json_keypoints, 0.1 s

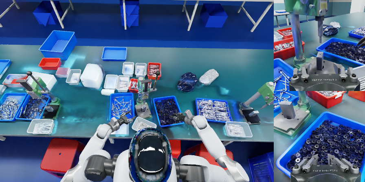R 485 -244 77, 50 49 -71, 70 -72 0, 24. L 444 90 153, 68 -63 -36, -68 -73 0, 60. Camera -101 36 1273, 57 3 -82, 5 -100 1
{"right": {"points": [424.9, -302.8, 162.1, 470.0, -227.7, 77.2, 500.8, -259.4, 77.0]}, "left": {"points": [362.4, 166.0, 196.2, 417.0, 60.4, 152.7, 471.7, 119.3, 152.9]}}

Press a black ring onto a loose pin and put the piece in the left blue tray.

{"right": {"points": [431.4, -300.1, 154.7, 477.1, -225.7, 69.6, 507.0, -256.5, 69.6]}, "left": {"points": [362.5, 165.4, 195.9, 417.2, 60.1, 152.4, 471.5, 118.3, 152.6]}}
